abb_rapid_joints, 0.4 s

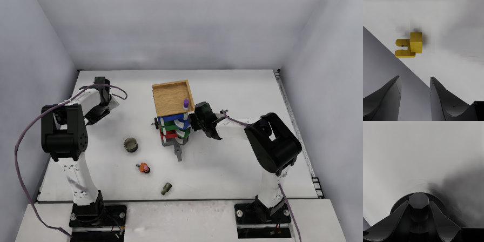R joints 33 110 57 6 16 106, 414 -55 37, 70 12 -70, -69 -14 -72, 16. L joints 0 118 83 -45 -32 44, 390 421 57, 15 53 -84, -60 -62 -50, 27. Camera -109 9 852, 53 -2 -85, -2 -100 1
T_ROB_R: MoveAbsJ [32.9,110.2,57.4,6.1,16.1,105.5], vmax, fine, tool0;
T_ROB_R: g_MoveTo 16.2;
T_ROB_L: MoveAbsJ [0.2,117.9,83.0,-44.5,-31.8,44.2], vmax, fine, tool0;
T_ROB_L: g_MoveTo 27.0;

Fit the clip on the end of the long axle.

T_ROB_R: g_MoveTo 0.0;
T_ROB_L: MoveAbsJ [0.7,118.7,84.0,-43.4,-32.2,44.2], vmax, fine, tool0;
T_ROB_L: g_MoveTo 20.7;
